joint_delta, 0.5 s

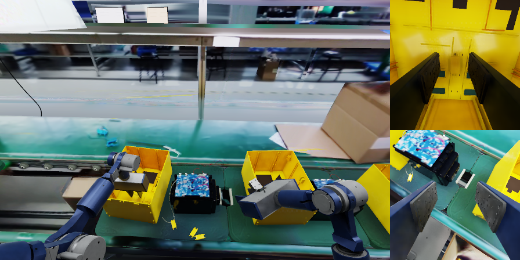R joints -91 87 82 -134 14 98 -13, 458 -177 254, 51 29 -81, 49 -87 0, 49. L joints -117 -109 92 -56 17 77 -7, 582 275 53, 14 -2 -99, -9 -100 1, 36. Torso joints 646. Base. Camera 115 0 854, 76 0 -65, 0 -100 0

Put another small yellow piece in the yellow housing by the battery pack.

R500500500500500500500499 L530442517245542702552501 B500500499
